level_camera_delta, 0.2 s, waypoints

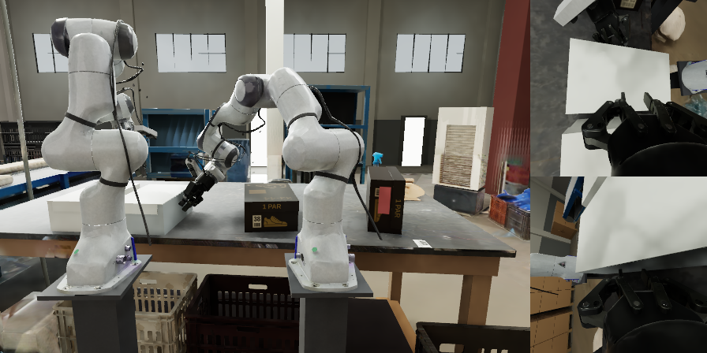R -339 372 1309, -57 62 -54, 7 70 71, 44. L -512 239 1329, 38 89 -26, -10 -23 -97, 44. Camera 437, 0 19 98, 100 0 0

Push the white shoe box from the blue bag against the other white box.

R465521505498499501500 L490500498496500503501
